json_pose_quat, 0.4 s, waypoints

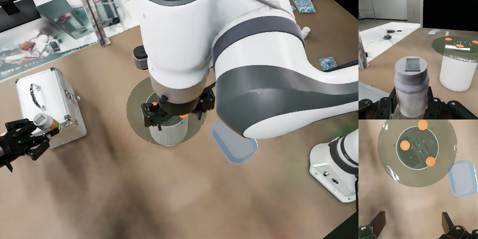R 293 -22 393, 1 -1 -100, -24 -97 1, 88. L 528 284 239, 27 -89 -37, -96 -29 0, 45. Camera 115 84 880, 34 -21 -92, -50 -86 1
{"right": {"position": [0.293, -0.022, 0.393], "rotation": [0.007, 0.993, -0.121, 0.004], "gripper": 0.088}, "left": {"position": [0.528, 0.284, 0.239], "rotation": [0.335, 0.664, -0.492, 0.452], "gripper": 0.045}}

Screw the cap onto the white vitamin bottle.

{"right": {"position": [0.291, -0.022, 0.393], "rotation": [0.004, 0.993, -0.120, 0.003]}, "left": {"position": [0.603, 0.325, 0.232], "rotation": [0.287, 0.710, -0.420, 0.487], "gripper": 0.006}}
